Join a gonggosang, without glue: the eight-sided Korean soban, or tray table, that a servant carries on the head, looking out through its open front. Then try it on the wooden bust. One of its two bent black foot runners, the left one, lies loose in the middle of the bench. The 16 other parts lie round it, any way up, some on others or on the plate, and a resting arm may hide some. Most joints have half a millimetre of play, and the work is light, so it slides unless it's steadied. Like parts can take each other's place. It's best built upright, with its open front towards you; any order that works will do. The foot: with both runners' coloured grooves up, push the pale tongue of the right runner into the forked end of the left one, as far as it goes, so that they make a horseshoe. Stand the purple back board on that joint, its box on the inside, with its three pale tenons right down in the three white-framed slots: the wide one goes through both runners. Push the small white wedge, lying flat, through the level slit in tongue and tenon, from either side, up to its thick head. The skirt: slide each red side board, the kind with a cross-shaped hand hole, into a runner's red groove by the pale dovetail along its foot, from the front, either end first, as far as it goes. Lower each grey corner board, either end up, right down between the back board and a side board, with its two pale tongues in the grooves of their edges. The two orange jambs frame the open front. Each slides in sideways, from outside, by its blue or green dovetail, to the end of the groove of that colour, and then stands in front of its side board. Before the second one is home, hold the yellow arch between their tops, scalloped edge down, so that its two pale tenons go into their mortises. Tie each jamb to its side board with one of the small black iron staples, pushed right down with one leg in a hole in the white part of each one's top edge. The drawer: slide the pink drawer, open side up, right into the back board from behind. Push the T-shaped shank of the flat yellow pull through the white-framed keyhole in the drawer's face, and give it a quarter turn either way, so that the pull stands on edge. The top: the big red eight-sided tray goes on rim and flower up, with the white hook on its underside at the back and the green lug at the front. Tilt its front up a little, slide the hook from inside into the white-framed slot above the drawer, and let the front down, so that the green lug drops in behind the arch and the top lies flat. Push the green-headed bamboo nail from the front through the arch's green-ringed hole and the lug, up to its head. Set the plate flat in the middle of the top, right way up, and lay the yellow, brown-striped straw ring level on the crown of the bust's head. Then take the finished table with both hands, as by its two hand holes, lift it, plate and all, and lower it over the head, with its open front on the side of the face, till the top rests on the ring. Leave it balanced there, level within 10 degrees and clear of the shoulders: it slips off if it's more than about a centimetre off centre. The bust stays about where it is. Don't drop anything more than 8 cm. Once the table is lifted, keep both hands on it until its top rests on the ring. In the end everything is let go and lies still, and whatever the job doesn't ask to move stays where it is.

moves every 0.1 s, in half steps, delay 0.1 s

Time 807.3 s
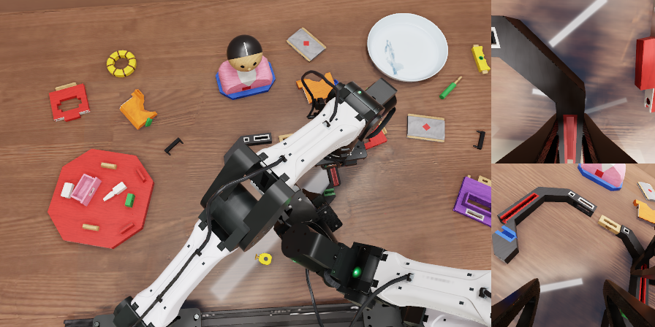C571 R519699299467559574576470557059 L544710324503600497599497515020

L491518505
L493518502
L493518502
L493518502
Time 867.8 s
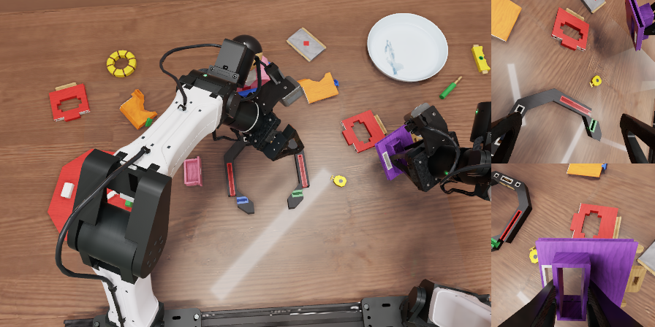C571 R568686319454578542579514560027 L517683328570571497545452424092

R422482515497536533490 L465418531495466493500
R428484514495536535490 L466422529493466492500
R429486518495538532490 L466424529495466493500
R429488518495536532490 L465426528494466495500
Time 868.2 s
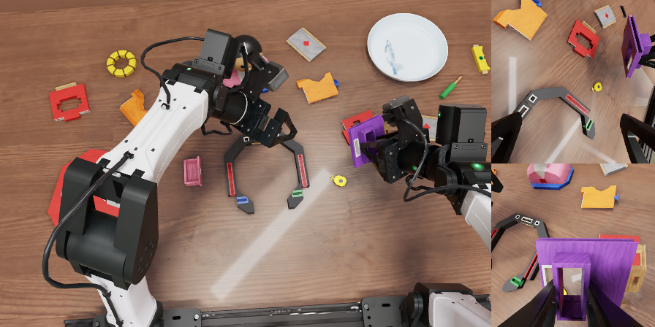C571 R555684323448569550582522553027 L513678331570571502555448435092

R431496519494538531490 L464424530494466495500
R434502522491540531490 L462424531495464493500
R443512521489538527490 L465426528495466493500
R446516523489540527490 L464426525494464495500
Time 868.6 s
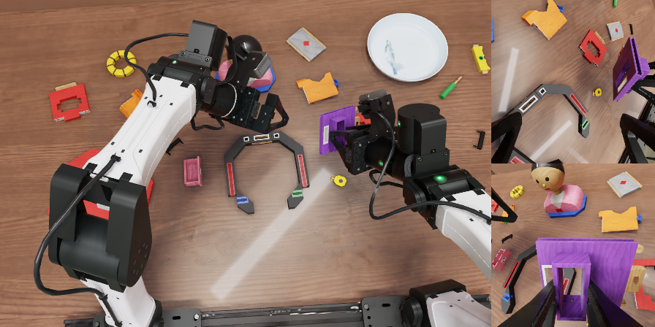C571 R539680328444557560583534544027 L507674335569572508566442452092

R443512526492542527490 L466426527494464495500
R450506527493540525490 L466428527497466495500
R457496532496538525490 L467430525497466495500
R459482539503538525490 L469432524497466495500
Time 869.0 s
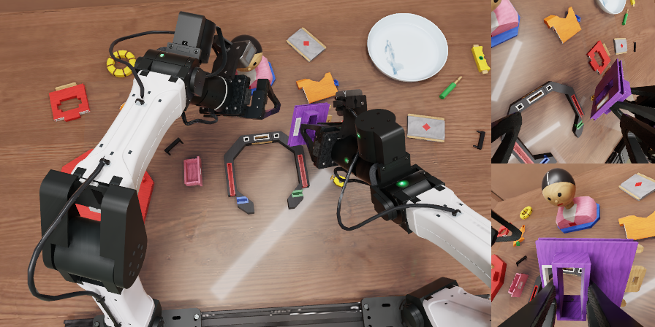C571 R526681330445550567582545534027 L503671338567573513573439469092

R453464547509536527490 L469432524497466495500
R445460550509538530490 L464440525492462497500
R436456554511542534490 L463450527487460497500
R451462545509538530490 L470454525491466498500
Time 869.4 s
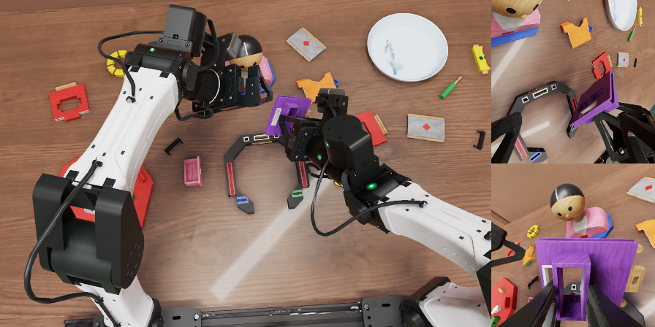C571 R515679334448541575580555526027 L499668341564575517577437487092

R455468544509542533490 L470456528490462497500
R453466547511546537490 L469460526487456497500
R448466546512546540490 L470462528482450496500
R456470542510548542490 L473466524480448497500
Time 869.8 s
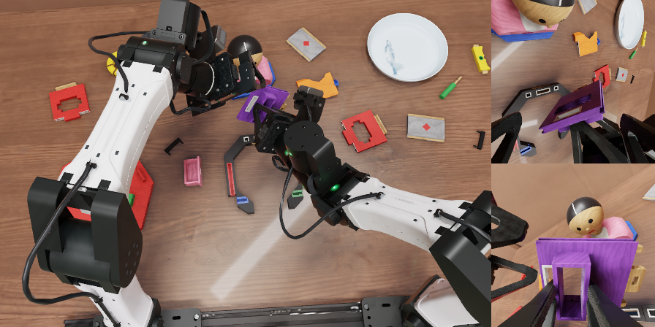C571 R505677338453531583575564519027 L496666344561577521578437504092

R484486530507546533490 L480468522484454498500
R503506518503542525490 L481474521486460499500
R516504515502532517490 L491490511490474500500
R516494515504522511490 L498500506493486499500
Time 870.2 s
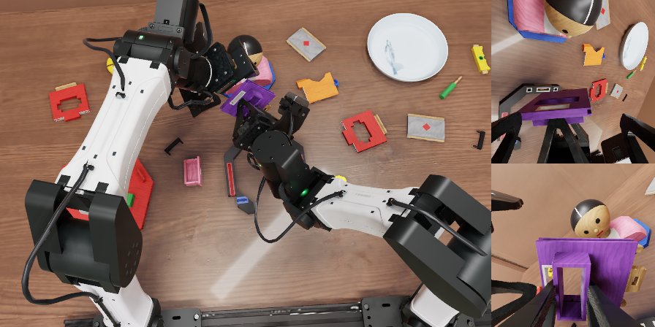C571 R498679340466522591567574507027 L493664346555580525574440530092

R510484516505514509490 L502508501496494499500
R506484512505510507490 L504510498
R503488510503508505490 L505512497497500500500
R503488510503508505490 L506516492
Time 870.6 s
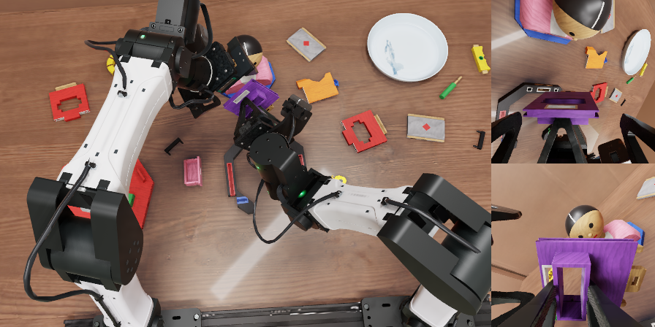C571 R499679340470521593566575504027 L493665347554580525572440535092

R501488508503506505490 L506518492
R498490506 L506520492497502500500
R498494503 L505514494
L501510496
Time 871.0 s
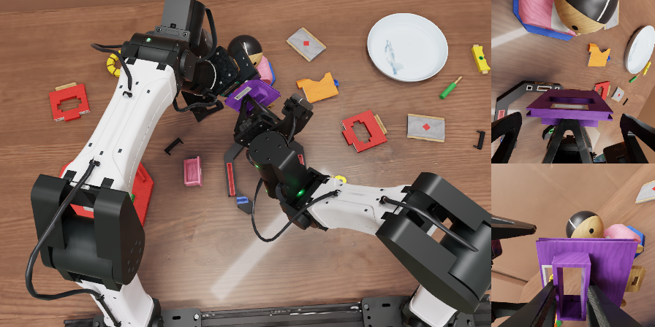C571 R500678341473519594564577503027 L494668346554581524573441535092

L500506497
L500504497
hold
hold
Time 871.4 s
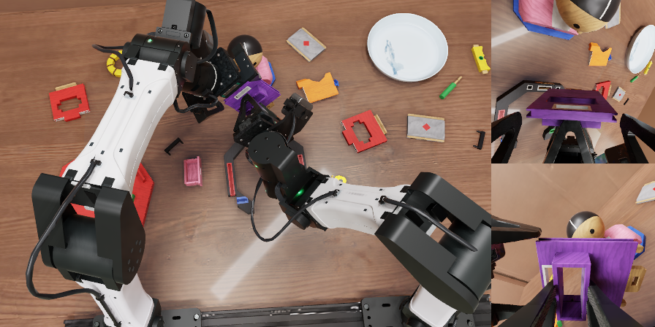C571 R500677342473519594564577503027 L494669346554581523573441536092

hold
hold
hold
hold
